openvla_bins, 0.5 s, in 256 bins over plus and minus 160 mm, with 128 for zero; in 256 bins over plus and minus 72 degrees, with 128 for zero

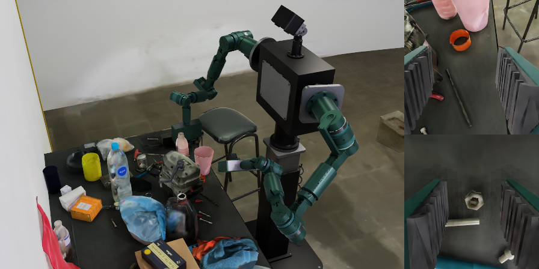R -80 79 2296, -1 81 59, 91 -24 35, 32. L 106 144 1890, -37 13 92, 93 -1 37, 39. Camera 1391, 0 -83 -56

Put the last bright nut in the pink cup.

128 137 132 128 128 128 72 128 128 128 128 128 128 127
